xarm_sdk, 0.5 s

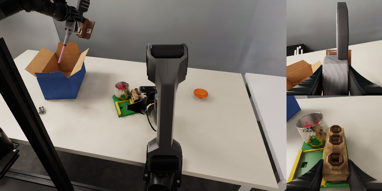R 315 -158 48, 72 51 -46, 46 -86 -23, 36. L 399 120 371, 83 -17 -53, -20 -98 0, 34. Camera -316 -294 630, 75 15 -64, 20 -98 1
right.set_servo_cartesian([315.2, -157.7, 47.9, -153.6, -58.9, 5.0])
right.set_gripper_position(305)
left.set_servo_cartesian([398.9, 119.7, 371.1, -179.6, -58.1, -11.8])
left.set_gripper_position(290)

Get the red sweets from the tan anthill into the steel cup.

right.set_servo_cartesian([311.6, -161.9, 43.6, -167.5, -60.1, 16.7])
right.set_gripper_position(0)
left.set_servo_cartesian([398.8, 119.7, 371.2, -179.5, -58.0, -11.8])
left.set_gripper_position(0)
